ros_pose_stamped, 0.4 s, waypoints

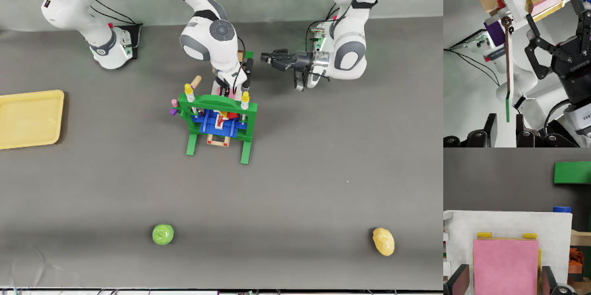R 284 21 121, 0 0 -100, 99 -17 0, 71. L 187 167 221, -18 -98 -1, 89 -16 42, 20. Camera 827 39 1061, -32 -4 -95, 0 100 -4
right_pose: {position: {x: 0.2843, y: 0.0211, z: 0.1208}, orientation: {x: -0.764, y: -0.645, z: -0.001, w: 0.002}}
right_gripper: {position: 0.0706}
left_pose: {position: {x: 0.1874, y: 0.1672, z: 0.2208}, orientation: {x: 0.630, y: 0.326, z: -0.430, w: 0.559}}
left_gripper: {position: 0.0196}

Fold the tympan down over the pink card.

right_pose: {position: {x: 0.2696, y: 0.0141, z: 0.2700}, orientation: {x: -0.764, y: -0.646, z: -0.008, w: 0.016}}
right_gripper: {position: 0.0711}
left_pose: {position: {x: 0.1875, y: 0.1671, z: 0.2208}, orientation: {x: 0.630, y: 0.326, z: -0.430, w: 0.559}}
left_gripper: {position: 0.0203}
